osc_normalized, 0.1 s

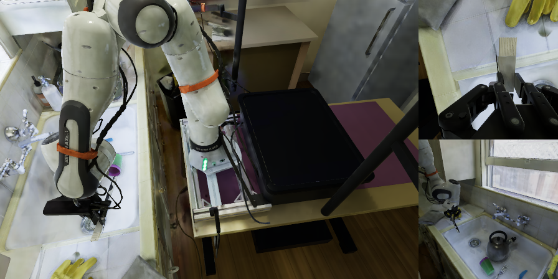R 401 223 254, -5 29 -96, 97 -19 -11, 23. Camera 81 607 1058, -11 -64 -76, -99 17 0

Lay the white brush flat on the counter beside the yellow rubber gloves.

[-0.002, 0.078, -0.017, -0.008, -0.035, 0.016, 1.00]
